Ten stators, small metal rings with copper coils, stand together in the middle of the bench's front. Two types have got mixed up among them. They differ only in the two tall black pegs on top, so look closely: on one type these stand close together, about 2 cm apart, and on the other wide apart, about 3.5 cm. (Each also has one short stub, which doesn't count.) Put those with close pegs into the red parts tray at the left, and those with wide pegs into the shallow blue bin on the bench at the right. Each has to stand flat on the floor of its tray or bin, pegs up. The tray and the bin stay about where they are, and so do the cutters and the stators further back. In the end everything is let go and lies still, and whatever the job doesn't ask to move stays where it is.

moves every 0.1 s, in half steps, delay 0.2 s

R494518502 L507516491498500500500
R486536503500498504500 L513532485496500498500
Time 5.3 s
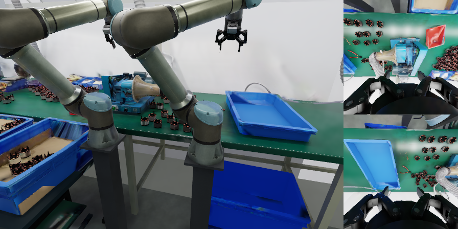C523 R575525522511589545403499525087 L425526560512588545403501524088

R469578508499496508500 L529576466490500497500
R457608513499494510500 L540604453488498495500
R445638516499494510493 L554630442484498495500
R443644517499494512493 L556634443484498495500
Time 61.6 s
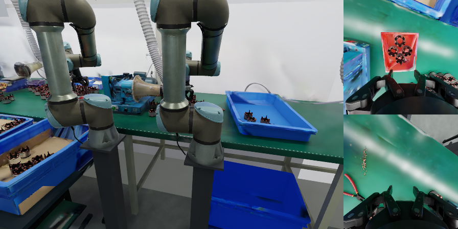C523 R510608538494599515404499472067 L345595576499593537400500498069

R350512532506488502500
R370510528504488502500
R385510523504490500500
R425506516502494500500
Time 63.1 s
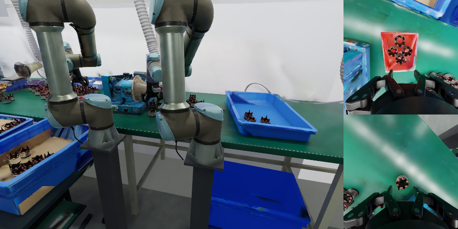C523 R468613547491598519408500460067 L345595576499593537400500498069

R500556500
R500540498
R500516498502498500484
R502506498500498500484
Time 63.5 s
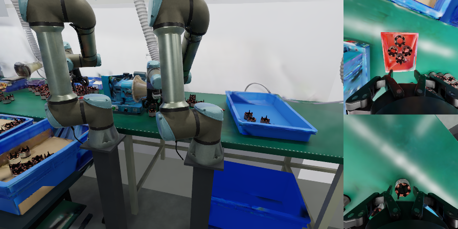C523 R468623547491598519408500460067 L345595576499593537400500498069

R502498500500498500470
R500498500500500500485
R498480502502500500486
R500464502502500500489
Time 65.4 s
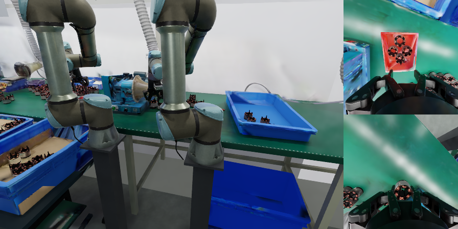C523 R472608546492598519409500460049 L345595576499593537400500498069

R643484485
R647484486
R647484484
R647486486
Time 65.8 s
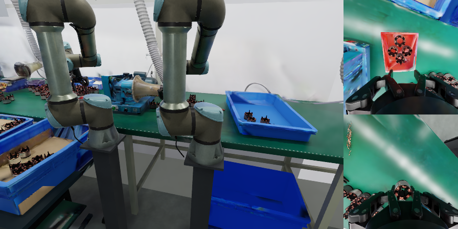C523 R497606544492598519409500460049 L345595576499593537400500498069

R649486484
R649486484
R647486484
R647486486
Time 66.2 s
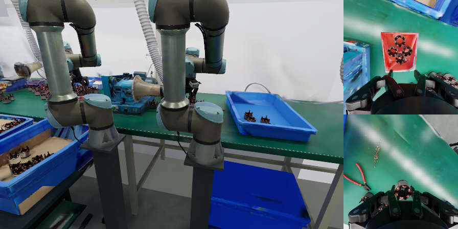C523 R524603542492598519409500460049 L345595576499593537400500498069

R647486486
R649484486
R647484486
R649488486
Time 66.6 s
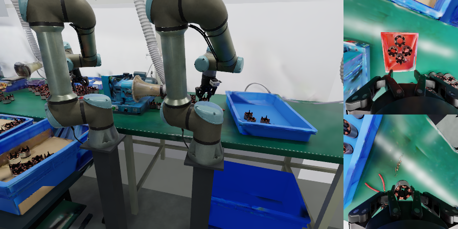C523 R552601539492598519409500460049 L345595576499593537400500498069

R647490486500504500490
R649494486500518500490
R649496486500530502490
R649500486500538502490
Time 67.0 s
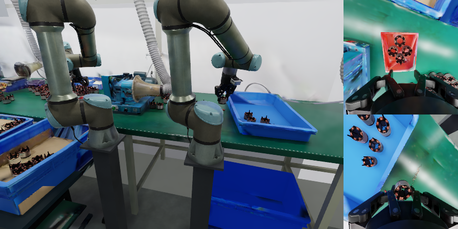C523 R580598536492598519408500462049 L345595576499593537400500498069

R651500486500538500490
R649500486500538500490
R651500486500538500490
R645516487500540500490
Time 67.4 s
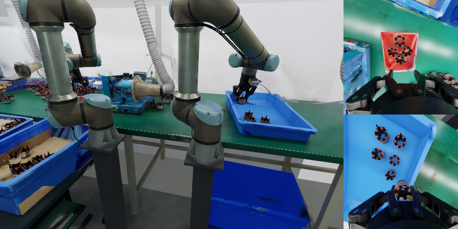C523 R607598534497598521401500483049 L345595576499593537400500498069

R639532487500540500490
R594572491500526500490
R554600496500510500490
R512604499
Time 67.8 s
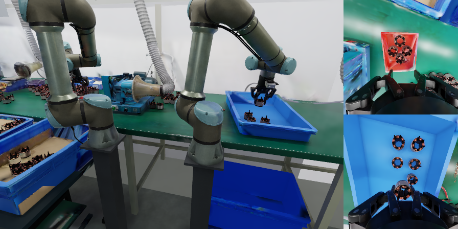C523 R633602531502598521400500508049 L345595576499593537400500498069

R506588500
R498560500
R498546500
R498522498
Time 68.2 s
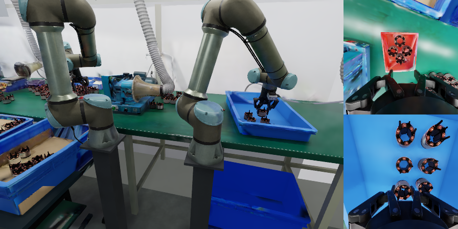C523 R637618531503598521400500510049 L345595576499593537400500498069

R498512500
hold
hold
R500502500500500502514
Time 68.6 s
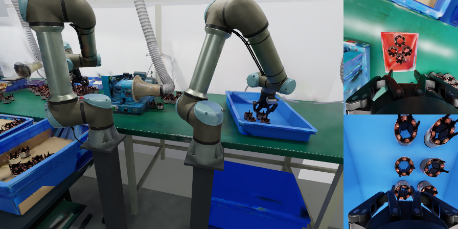C523 R637622531502598521400500510049 L345595576499593537400500498069

R500502500500500502514
R500500500500500500514
R500500500500500500505
R500480500
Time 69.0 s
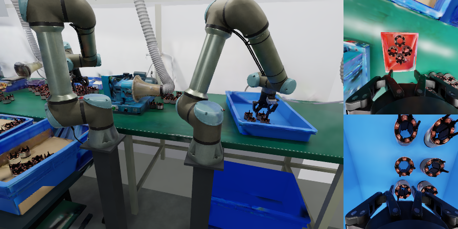C523 R637622531502598521400500510060 L345595576499593537400500498069

R500462500
R500410500
R500376500
R483366511500500498505
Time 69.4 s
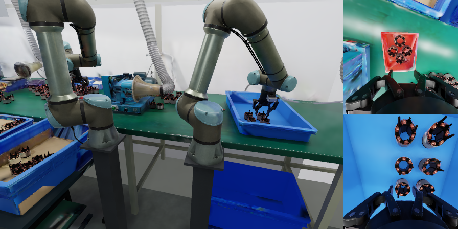C523 R637618531501598521400499510063 L345595576499593537400500498069

R466388521500500500505
R462428521500500500508
R473452516
R487480509
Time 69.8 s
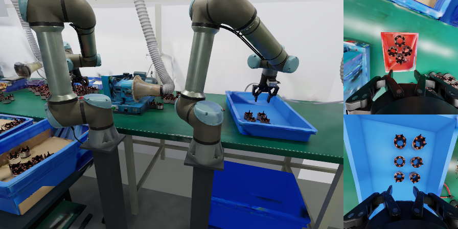C523 R633597533502598521400499510067 L345595576499593537400500498069

R494490504
hold
hold
hold
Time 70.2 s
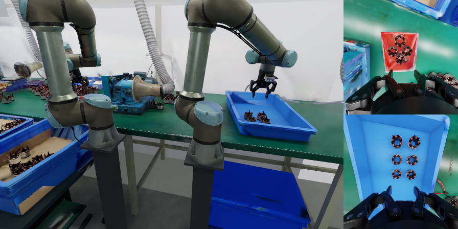C523 R631593535501598521400499510071 L345595576499593537400500498069

hold
hold
hold
hold
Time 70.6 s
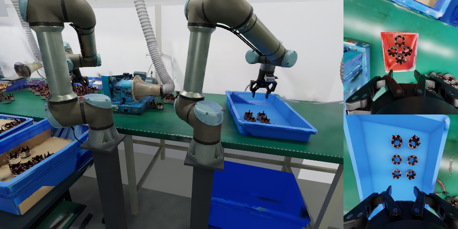C523 R631593535502598521400499510071 L345595576499593537400500498069

hold
hold
hold
hold
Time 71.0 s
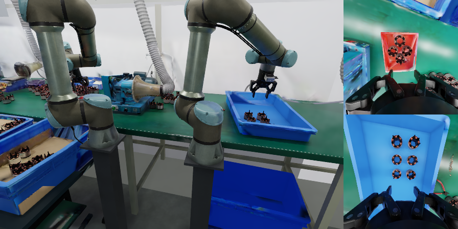C523 R631593535502598521400500510071 L345595576499593537400500498069

hold
hold
hold
hold
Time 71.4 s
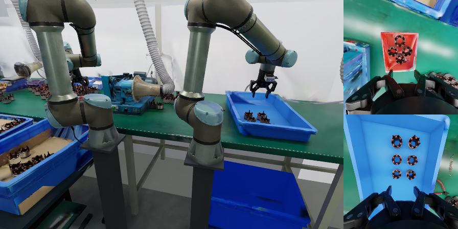C523 R631593535502598521400500510071 L345595576499593537400500498069

done
